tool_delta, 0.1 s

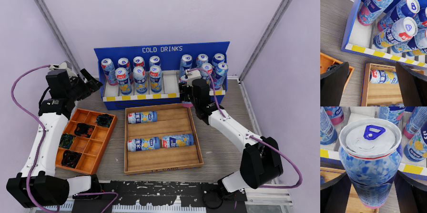R 130 660 543, -19 35 92, 97 -8 23, 65. L -324 574 497, 3 44 90, 87 -45 19, 79. Camera 892, -1 83 56, 100 2 0

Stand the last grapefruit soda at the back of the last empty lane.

R543500492500517504459 L500500500500500500501
